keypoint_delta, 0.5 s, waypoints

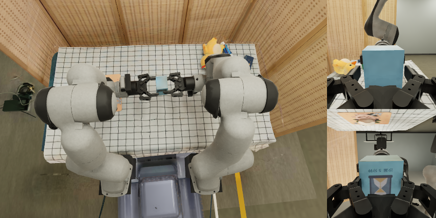R 20 958 454, -100 0 -10, 10 0 -100, 63. L -21 956 450, 99 -1 10, 10 0 -99, 85. Camera 1170, 1 95 32, 100 -1 0

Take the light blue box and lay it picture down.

R500500500504500460496500540 L508500501501500494501500503
